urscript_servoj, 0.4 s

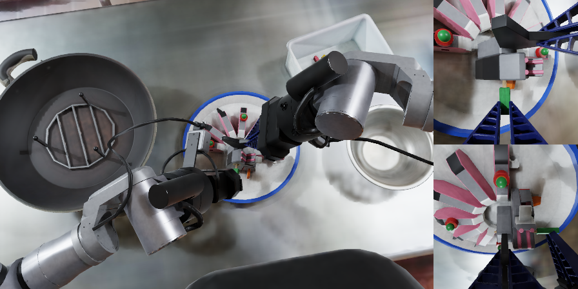R joints -78 -68 79 -108 -92 47 72, 382 -98 106, 10 36 -93, -96 28 0, 8. L joints -37 34 -48 -120 39 69 28, 322 -53 67, 30 -55 -78, -24 -84 49, 12. Camera 155 11 838, 30 -5 -95, -17 -99 0
servoj([-1.3700, -1.1835, 1.3868, -1.8788, -1.6129, 0.8270, 1.2504]) # right
rq_move(235) # right
servoj([-0.6428, 0.5971, -0.8392, -2.0934, 0.6730, 1.1962, 0.4870]) # left
rq_move(225) # left

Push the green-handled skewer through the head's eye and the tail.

rq_move(255) # right
servoj([-0.6598, 0.5865, -0.8343, -2.0620, 0.6872, 1.1884, 0.4995]) # left
rq_move(255) # left
